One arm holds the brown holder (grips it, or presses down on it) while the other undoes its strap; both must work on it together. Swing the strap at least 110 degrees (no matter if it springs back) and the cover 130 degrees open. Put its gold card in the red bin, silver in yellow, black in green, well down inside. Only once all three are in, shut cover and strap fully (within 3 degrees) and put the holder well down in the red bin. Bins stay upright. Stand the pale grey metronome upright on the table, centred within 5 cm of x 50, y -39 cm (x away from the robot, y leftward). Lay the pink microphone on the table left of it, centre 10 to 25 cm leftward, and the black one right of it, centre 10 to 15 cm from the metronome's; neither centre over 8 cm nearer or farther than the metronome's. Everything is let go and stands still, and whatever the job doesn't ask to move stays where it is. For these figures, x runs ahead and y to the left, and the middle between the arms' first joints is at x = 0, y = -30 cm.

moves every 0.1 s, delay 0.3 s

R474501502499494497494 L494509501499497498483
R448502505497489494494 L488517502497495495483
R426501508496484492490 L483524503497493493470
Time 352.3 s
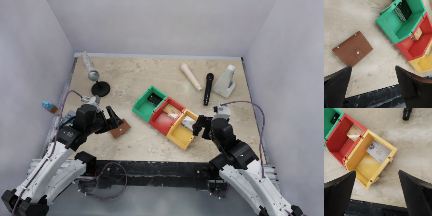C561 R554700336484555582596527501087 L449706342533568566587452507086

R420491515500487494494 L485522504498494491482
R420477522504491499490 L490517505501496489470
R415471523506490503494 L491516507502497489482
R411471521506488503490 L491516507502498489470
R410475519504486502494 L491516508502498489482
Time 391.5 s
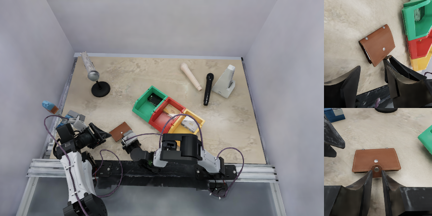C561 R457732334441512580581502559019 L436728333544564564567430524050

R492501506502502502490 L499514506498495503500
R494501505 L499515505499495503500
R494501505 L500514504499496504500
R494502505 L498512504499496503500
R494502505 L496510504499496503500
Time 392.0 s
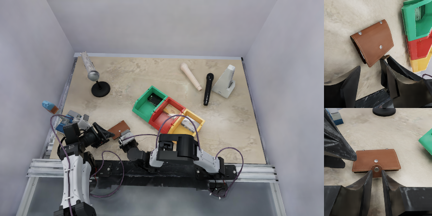C561 R454732336443509582582502557019 L440731334545563563567429524050

R494502505 L494509504499496503500
R494502505 L494508503499496504500
R494502505 L494508502499497504500
R494502504 L495508502499497504500
R496500502 L495508501499497504500
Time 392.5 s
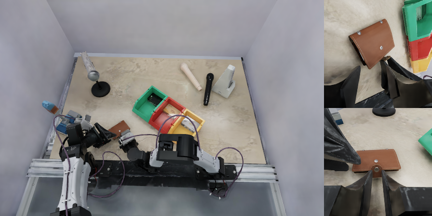C561 R454732336444509582583502556019 L440731334544563564566429524050

R497498501 L495508501499497504500
R498498501 L495508501499498504500
R498499501 L496509501498498503500
R498499500 L496509500498498503500
R498499501 L496509500498498503500
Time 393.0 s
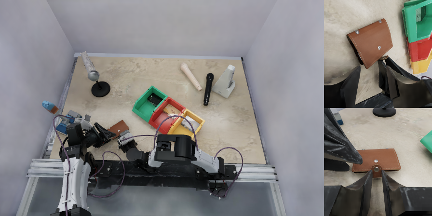C561 R453732336444508582583502556019 L440731335543563565566429524050

R498499501 L496509500498498503500
R498499500 L496509500498498503500
L496509500498498503500
L496508500498498503500
R499499501 L497505501
L498502501
L499501501
hold
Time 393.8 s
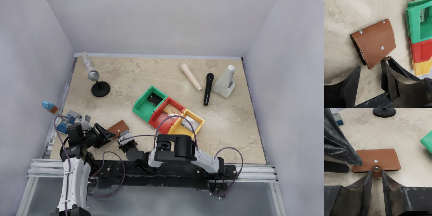C561 R453732336444508582583502556019 L439733334541565564567431526050

hold
hold
L503500502
L506499503500501500500
L508499505
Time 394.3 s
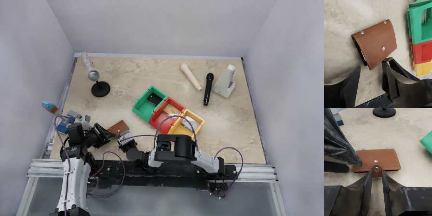C561 R453732336444508582583502556019 L439733335540565564568431527050

L506499507
L504498508
L503497509
L502494509
L502491509
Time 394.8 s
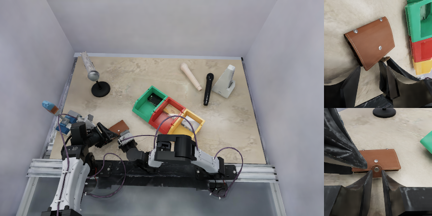C561 R453732336444507582583502556019 L442733335543565562568431525050

R499500498 L502488508
R498499498 L502483509
R498499498 L502483508503499500500
R498499498 L500483508504499500500
R499499497 L500486507504499500500
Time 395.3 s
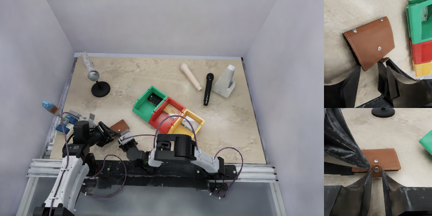C561 R453732337444508583583501556019 L444733336542567561568432528050

R499499497 L500486507504499500500
R499499497 L500486507504499500500
R499499497 L499486507504500500500
R499499497 L499486507504500500500
R499499498 L500486507504500500500
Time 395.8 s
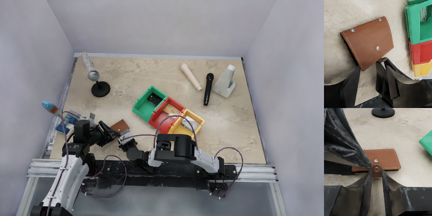C561 R453732337444507583583502556019 L444733336541568561568433528050

L500486507504500500500
L500486507504500500500
L500486507504500500500
L499486507504500500500
L499487507505500500500
L500486507505500500500
L500487507505500500500
L500487507505500500500
L500487507505500500500
L499487507505500500500
L499487507505500500500
L499487507505500500500
L500487507505500500500
L500487507505500500500
L500487506504500500500
L500487507504500500500
L500487507504500500500
L500489506504500500500
L500490505504500500500
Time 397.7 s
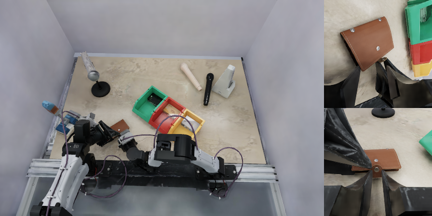C561 R453732337444507583583502556019 L444732336541568561568433528050

L500490505504500500500
L500485510504500500500
L501481514503501501500
L499475519503503507500
L498470524504506514500
L496471527505510520500
R499500498 L493474528506511523500
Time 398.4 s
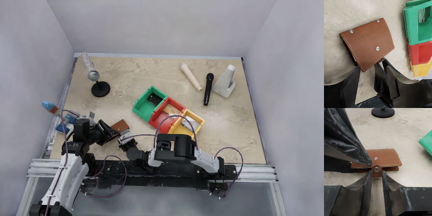C561 R453732337445507583583502555019 L444730338540569560569434530050

R497500496 L489482527505512525500
R497500495 L486487527504512526500
R496500495500497500490 L483494527504512526500
R496500495500497500490 L481498527503511524500
R497500495 L484499520504509518500
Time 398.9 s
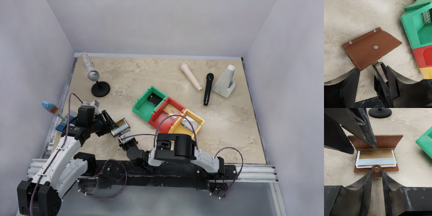C561 R454732338447507584585502553019 L442724346528579554587455521051

R499500496 L485501518503507514500
R499500497 L486501516504505510500
R500500497 L487502516503503508500
R500500497 L489499515504502506500
R500500498 L490498514504501504500
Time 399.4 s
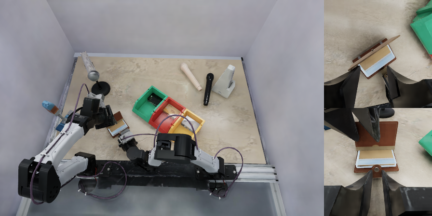C561 R453732338444507583583502556019 L439726352519584551596473510051

R500500498 L490498513504501503500
R500499498 L490500512503500502500
R500500498 L490502512502500502500
R501500498 L491503510
R501500498 L494502508
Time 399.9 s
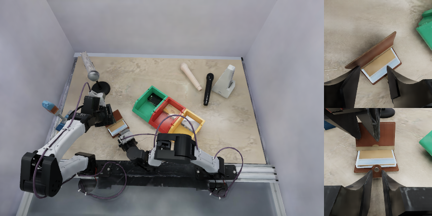C561 R453732338444508583583502556019 L436728355516584552597476509051

R501500498 L496499506
R501499498 L498498504
R501500498 L498498502
R501500498 L498498502
R501500498 L498499502
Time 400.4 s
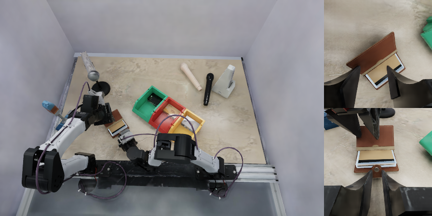C561 R453732338444508583583502556019 L434729357515583553597477509051

R501500498 L498499502
R501500498 L498499502
R501500498 L498498501
L498499501
L498499501
R502500501 L499499501
R502500501 L499498501
hold
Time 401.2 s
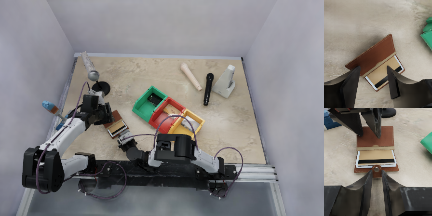C561 R453732337443508582582502557019 L434729358514583553597478508051

hold
hold
hold
hold
hold
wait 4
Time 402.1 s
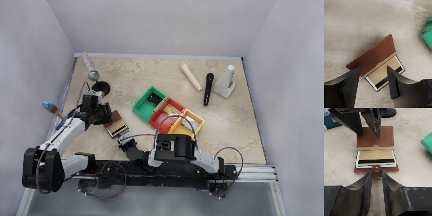C561 R453732337443508582582502557019 L434729358515583553597478508051

hold
hold
hold
R501500501500500500514 L504499493
R501500501500500500505 L508497488
R500500501500500500523 L513495485498498500500
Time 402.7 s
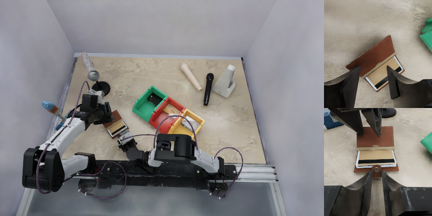C561 R453732337443507582582502557019 L434728358515583554597477508051

R500500501500500500515 L515493484497495501500
R502486499500500499514 L517496487490488503486
R504472496 L516498492485482506486
R507457495 L516500497480477507479
R508451494499500498500 L513505496477473509488
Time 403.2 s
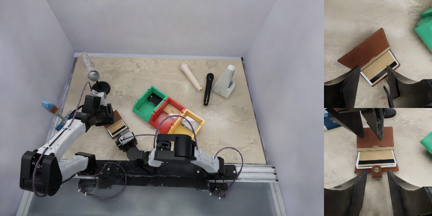C561 R453732337443507582582503557043 L439727354516585551597477508047

R522453503492500490500 L510509493476472510484
R535460513485500482500 L508510492477472511492
R549465523479500476500 L507512491478474511495
R556471530476499473500 L505513490479475511500
R560490539476499472505 L505514490479477511500
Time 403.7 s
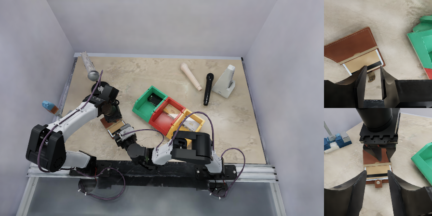C561 R457706335443507582582508556043 L449727357501596530593488534018

R564503541477497472505 L504514490479478511500
R571516548480497476509 L501510489485484509500
R570521549483496482506 L497505486490489507500
R565523550486495486509 L495500483494494506500
R562523550488493488506 L496498485496497505500
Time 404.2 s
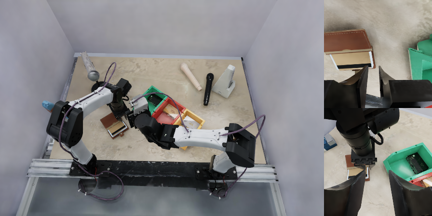C561 R480689353451531581586505550048 L453732360489599506582506557018

R561522549489492489509 L497499487497498504500
R560520549489492490506 L497499489497499504500
R558516550490491492509 L497499489497499504500
R555510552491491494506 L497499490497500504500
R549507556492491495509 L497499490497500504500
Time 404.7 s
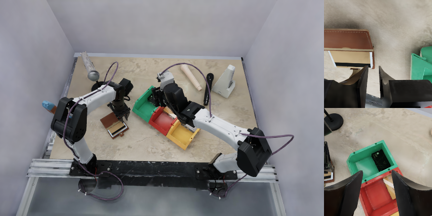C561 R510691377460544580590503544062 L453732358487599503579509561018

R546509557492491496506 L497499490498500504500
R538517554492490497506 L497500489497500504500
R533522552492491497500 L496500489497500504500
R524530549493491498500 L496500489497500504500
R517534548494492499500 L496500489497500504500
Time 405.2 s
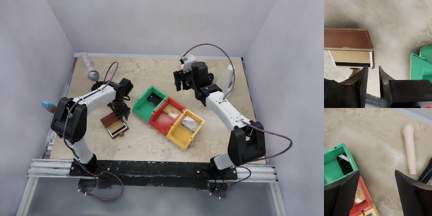C561 R535692400463551578591501542073 L453732358487599503579509561018

R512537547495493500500 L496500489497500504500
R511538549496495500500 L497500489497500504500
R511536552498496500500 L497500490498500504500
R512534554499496501500 L497500493499499503500
R513534555500496501500 L496501495
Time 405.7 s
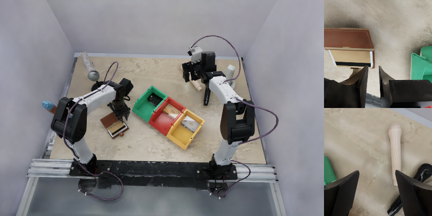C561 R544705418463558572590502544074 L453732357486599501579510560018

R514534555500497501500 L495501496
R510525539501497501500 L495501496
R505515523500497501500 L495501496
R502506509500496502500 L495500496
R500500507501496502500 L495500496
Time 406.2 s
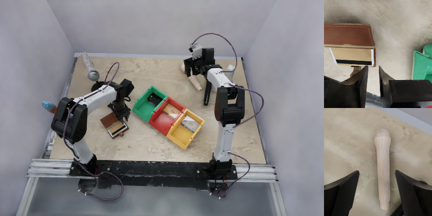C561 R550718437464560572590502544074 L453732356486599501579511560018

R500501506501496502500 L495501496
R501503505500497502500 L495501496
R501503505500497502500 L495501496
R501503505500497502500 L495501496
R501503505500497502500 L495501496
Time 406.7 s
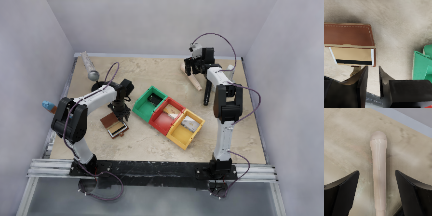C561 R550719438463560571590502544074 L453732356486599501579511561018

R501503505500497502500 L496501496
R502503505500497501500 L497500496
R502505504 L498499498
R502506502 L499498499
R500506500 L500498499
R500505500 L500498499
R500505499 L500498499
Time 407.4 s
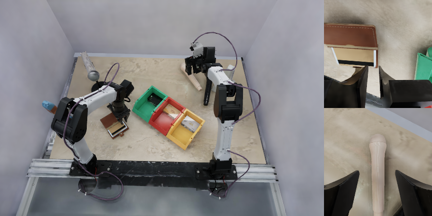C561 R550718439461558571589502546074 L452732356484599500578513561018

R500505499 L500498499
R500505499 L500498499
R500505499 L500498499
R500505499 L500498499
R500505499
R500505499
R500505499
R500503499
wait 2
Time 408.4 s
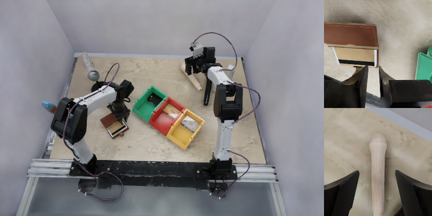C561 R550719439461558571588502547074 L452732355484599500578513561018

hold
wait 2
L500505500
L500511499499500500500
L500517499
L501521502
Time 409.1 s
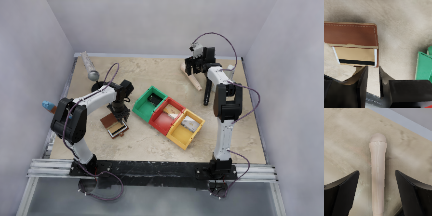C561 R550719439461559571588503547074 L452732355484599500578513561018

L502520504
L503519505501501500500
L503516506
L503515505
L502515504
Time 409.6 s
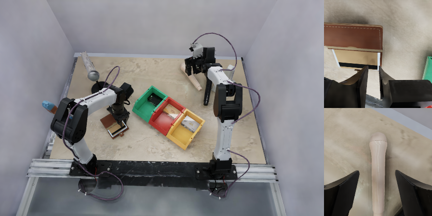C561 R550720439461559570588503547074 L451736353484599500578513561018

L501515503
L499514501
L497513499
L492512495
L488511491498500501500
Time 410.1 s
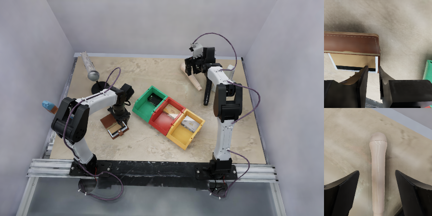C561 R550720439461559570588503547074 L452738354484599501579512561018

L484509487497500502500
L482508484495500503500
L478508480494501504500
L475508478493501504500
L474507477493501505500
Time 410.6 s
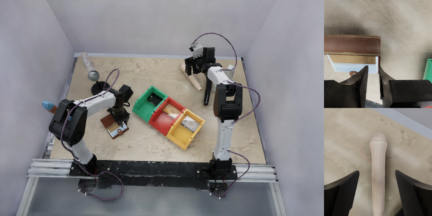C561 R550720439461559570588503547074 L451738353486599505579508561018

L475506478492501505500
L479506481493501505500
L482506484493501504500
L481505483493502504500
L481505483493502504500
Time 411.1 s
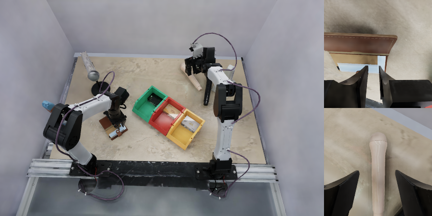C561 R550720439461559570588503547074 L447738350485599505578509562018

L480505482493502505500
L481505483493501505500
L483505485493501504500
L485505487493501504500
L486504488493501504500
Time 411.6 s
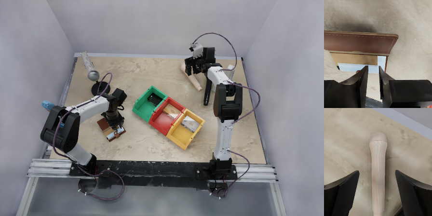C561 R550720439461559570588503547074 L445738347485599504578509561018

L487504488493501504500
L500500500500500500500
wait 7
R500511500 L500499500
R500522501 L500497501
R500532501 L501496501
R500541500 L500495502
R500543496 L501495502
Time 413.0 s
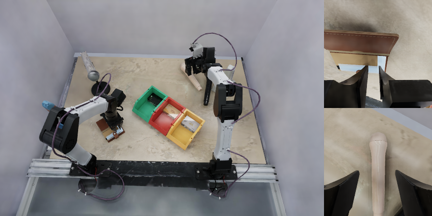C561 R550719440461558571588502547074 L444738347485599504578510561018

R500539496 L500495504499500500500
R500531496 L501495505499501500500
R500525497 L501495507
R500523496 L501496508
R500525495 L500497509499501500500
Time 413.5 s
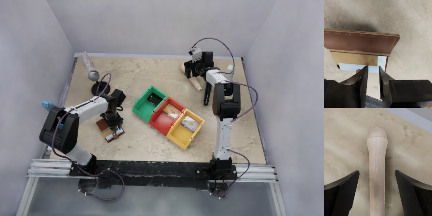C561 R550728440461558571588503547074 L443737346484599502578511561018

R499526494 L500497509
R500527494 L500498510498502501500
R500526493 L500499509
R500522493 L499500509497502501500
R500520493 L498500509497502501500
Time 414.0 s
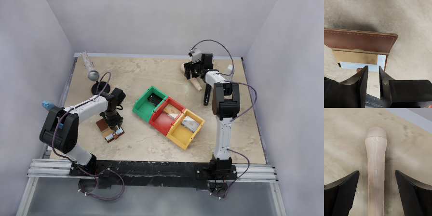C561 R550731441460557572588502547074 L443736347484599502578511561018

R500517493497500500479 L498500509
R500518493497500500479 L499500508
R500518493497500500484 L500500506
R499518493 L500500506
R500518493 L500500507
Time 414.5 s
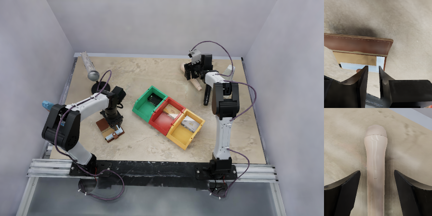C561 R550732441460557572588502547054 L443736348483598500579514560018

R500518493 L500500507
R500517493 L501500507
R500517493497500500483 L501500507
R500517493497500500483 L501500507
R500517493497500500487 L501500507
R500518493497501500495 L501500507
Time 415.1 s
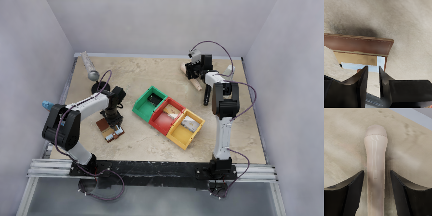C561 R550732441460557572588502547049 L443736348483598500579514560018

R500517493497501500495 L500500506
R500517492496501500495 L499500503
R500517491495501500479 L499500501
R501517491495501500490
R501517491495501500490
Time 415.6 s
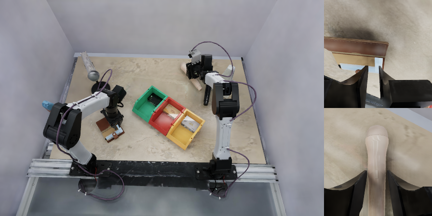C561 R550732442460556573588501548042 L443736349483598499579514559018

R500517491495501500490
R501517491495501500490
R501517491494501499490
R501517491494501499490
R501517491494501499490
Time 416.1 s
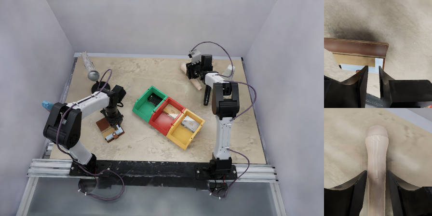C561 R550732442460555573588501548042 L443736349483598499579514559018

R501517491494501500490
R501517491494501500490
R501517491494501499490
R501517491494501499490
R501517491494501499490
R501517491494501499490
R501517491494501500490
R501517491494501500490
R501516491495501500490
R501517491494501500490
R501517491494501499490 L498502500
R501517491494501499490 L496504499501501499500
R501517491494501499490 L497506499
R501516491494501499490 L498508498
R501516491494501499490 L499507497
R501517491494501499490 L500508497
